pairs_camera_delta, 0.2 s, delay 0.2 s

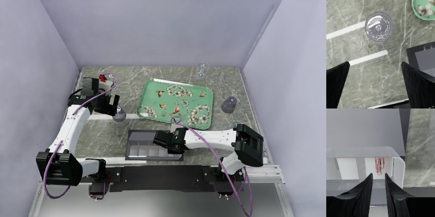R 59 212 920, 1 13 99, 100 1 -1, 19. L -282 2 906, 14 -4 99, 96 26 -13, 86. Camera 948, 1 -52 -86

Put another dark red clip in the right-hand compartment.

R: position x=+0 y=-30 z=-36 rotation rx=+0.0 ry=-0.4 rz=-0.2 grip=+1 | L: position x=+0 y=+0 z=+0 rotation rx=+0.0 ry=+0.1 rz=+0.0
